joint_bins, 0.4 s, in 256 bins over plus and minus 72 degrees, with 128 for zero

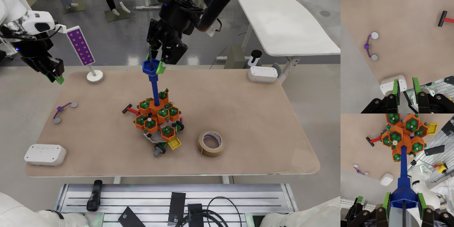R joints 25 2 14 -85 28 91 98, 377 47 391, -26 42 -87, -85 -53 0, 51. L joints -24 -25 20 -122 8 99 8, 435 403 283, 0 0 -100, -27 -96 0, 28. Camera -10 -1 721, 56 2 -83, 0 -100 -2

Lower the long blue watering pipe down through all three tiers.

128 128 128 126 128 130 127 32 128 128 128 128 128 128 128 83
